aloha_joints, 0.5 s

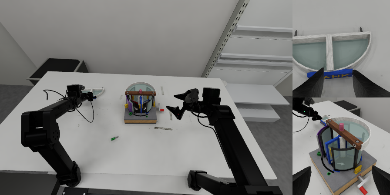R joints 2 75 73 -39 -50 -31, 324 -176 253, 50 77 -39, 83 -55 -1, 87. L joints 10 104 68 0 7 7, 500 380 72, 79 1 -61, 2 -100 0, 39. Camera -59 -33 739, 64 -1 -77, 2 -100 3
[0.182, 1.812, 1.183, -0.003, 0.124, 0.120, 0.44, 0.032, 1.315, 1.279, -0.684, -0.878, -0.538, 0.99]

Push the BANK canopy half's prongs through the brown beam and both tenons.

[0.184, 1.883, 1.222, 0.033, 0.090, 0.097, 0.43, 0.032, 1.313, 1.280, -0.685, -0.879, -0.538, 1.00]
